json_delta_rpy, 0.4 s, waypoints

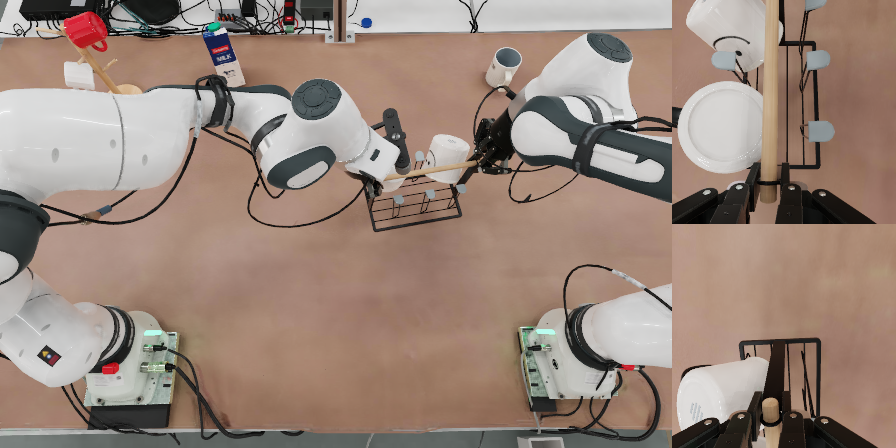R 355 -284 251, 0 22 -97, -99 -16 -4, 20. L 313 -62 250, 10 -33 -94, -98 -18 -4, 20. Camera -88 22 1041, 36 1 -93, 0 -100 -1

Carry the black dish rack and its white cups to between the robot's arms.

{"right": {"position": {"x": -20.2, "y": 80.1, "z": 7.0}, "rotation": {"roll": 2.4, "pitch": 0.5, "yaw": -0.1}, "grip": 0.00}, "left": {"position": {"x": -8.3, "y": 32.1, "z": 13.0}, "rotation": {"roll": -4.6, "pitch": -0.3, "yaw": -1.1}, "grip": 0.00}}
